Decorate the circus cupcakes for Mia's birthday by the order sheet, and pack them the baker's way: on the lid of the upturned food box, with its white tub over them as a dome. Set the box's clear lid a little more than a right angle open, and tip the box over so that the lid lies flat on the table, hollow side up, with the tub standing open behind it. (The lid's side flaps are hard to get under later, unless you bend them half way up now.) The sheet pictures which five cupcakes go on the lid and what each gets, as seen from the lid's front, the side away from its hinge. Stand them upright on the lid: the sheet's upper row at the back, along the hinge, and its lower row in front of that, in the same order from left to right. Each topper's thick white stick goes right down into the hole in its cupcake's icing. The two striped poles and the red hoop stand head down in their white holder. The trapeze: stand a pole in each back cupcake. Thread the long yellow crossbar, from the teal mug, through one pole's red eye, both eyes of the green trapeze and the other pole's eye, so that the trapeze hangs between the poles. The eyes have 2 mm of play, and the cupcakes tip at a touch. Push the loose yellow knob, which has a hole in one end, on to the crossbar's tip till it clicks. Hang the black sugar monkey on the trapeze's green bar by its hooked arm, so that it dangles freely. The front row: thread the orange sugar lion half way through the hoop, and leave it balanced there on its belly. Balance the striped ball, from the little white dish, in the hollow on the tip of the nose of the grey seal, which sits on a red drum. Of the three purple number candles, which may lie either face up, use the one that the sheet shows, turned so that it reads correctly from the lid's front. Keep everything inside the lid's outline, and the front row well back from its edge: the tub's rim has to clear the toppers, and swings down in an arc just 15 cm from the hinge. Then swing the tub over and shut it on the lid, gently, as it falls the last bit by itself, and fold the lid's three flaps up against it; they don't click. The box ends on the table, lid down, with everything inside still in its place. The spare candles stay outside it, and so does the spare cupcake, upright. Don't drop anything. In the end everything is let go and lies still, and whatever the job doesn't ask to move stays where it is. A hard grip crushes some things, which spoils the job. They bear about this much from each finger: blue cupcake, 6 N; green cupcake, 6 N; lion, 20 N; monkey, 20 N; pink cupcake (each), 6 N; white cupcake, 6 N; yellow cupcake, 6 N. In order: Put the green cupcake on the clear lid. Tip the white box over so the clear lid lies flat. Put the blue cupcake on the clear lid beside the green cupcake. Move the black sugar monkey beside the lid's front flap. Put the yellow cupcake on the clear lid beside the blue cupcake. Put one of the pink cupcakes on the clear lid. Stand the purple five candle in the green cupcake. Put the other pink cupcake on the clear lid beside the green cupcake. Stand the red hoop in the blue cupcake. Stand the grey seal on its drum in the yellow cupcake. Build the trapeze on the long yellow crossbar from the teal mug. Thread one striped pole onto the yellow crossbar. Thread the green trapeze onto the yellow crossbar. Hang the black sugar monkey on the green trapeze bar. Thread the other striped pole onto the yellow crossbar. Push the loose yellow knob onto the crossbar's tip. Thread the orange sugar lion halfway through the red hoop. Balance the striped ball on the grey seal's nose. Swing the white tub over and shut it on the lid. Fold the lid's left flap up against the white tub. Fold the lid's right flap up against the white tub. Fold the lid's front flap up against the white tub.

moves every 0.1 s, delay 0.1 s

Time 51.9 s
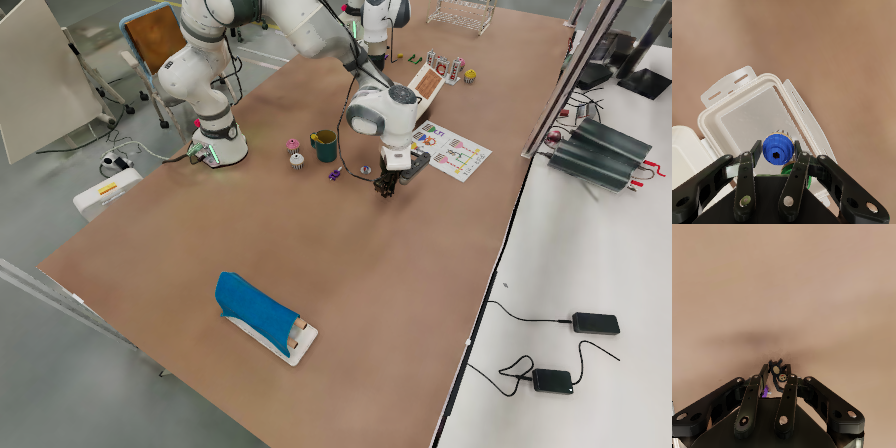C554 R536712428500600500433500426034e446577466 L534714564505600492449509585058e529573661

L501503498
L500502498
hold
hold
hold
